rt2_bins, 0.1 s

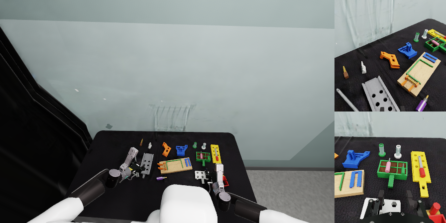R 437 -228 132, 90 7 -43, 8 -100 0, 41. L 423 234 179, 66 -42 -62, -54 -84 0, 30. Camera -79 65 1197, 70 2 -71, 5 -100 3

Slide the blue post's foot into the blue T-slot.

0 131 133 130 129 128 129 107 128 128 128 128 128 128 141
